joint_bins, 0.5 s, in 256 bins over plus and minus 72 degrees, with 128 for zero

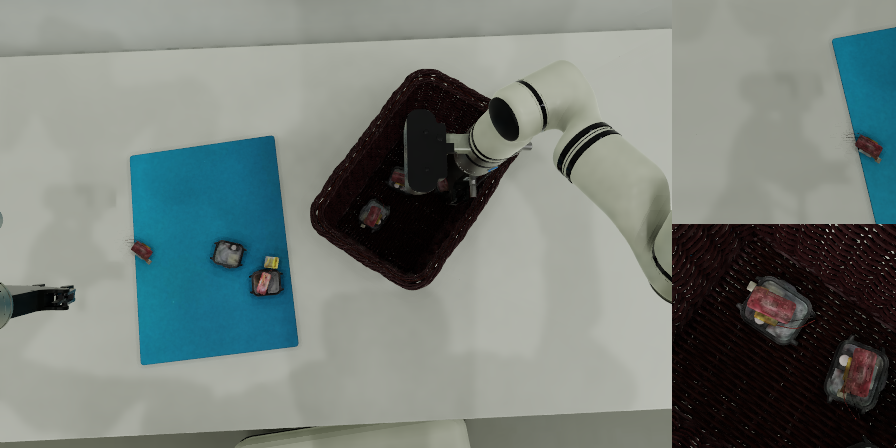R joints 67 99 -140 -31 82 59 -63, 443 -194 29, 11 8 -99, 99 -13 10, 42. L joints -24 -49 125 109 -74 -60 -34, 319 338 170, 26 -5 -97, -17 -98 0, 28. Camera 158 14 912, 26 -3 -96, -13 -99 0

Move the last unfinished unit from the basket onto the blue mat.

128 122 128 117 128 132 134 116 128 128 128 128 128 128 128 117
